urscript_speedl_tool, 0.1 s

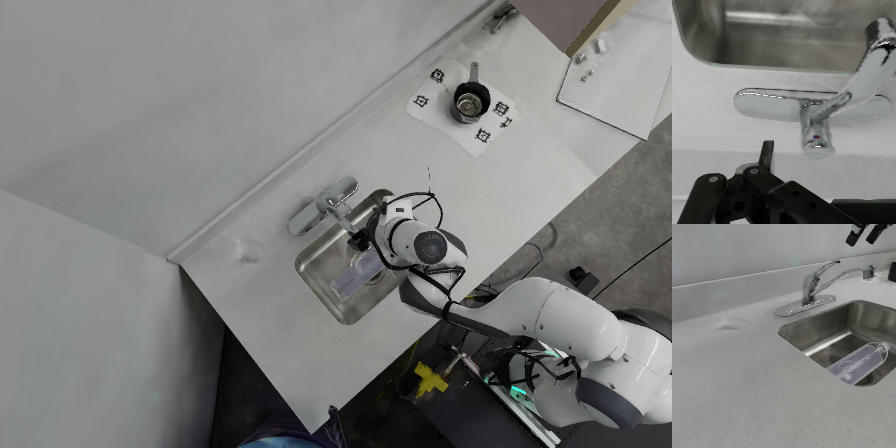R 66 1249 269, -35 88 33, -71 -1 -71, 88. Camera 1437, 0 98 21, 100 0 0

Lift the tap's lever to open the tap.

speedl(in_tool([0.000, 0.000, 0.000, 0.00, 0.00, 0.00]), a=5)
rq_move(1)
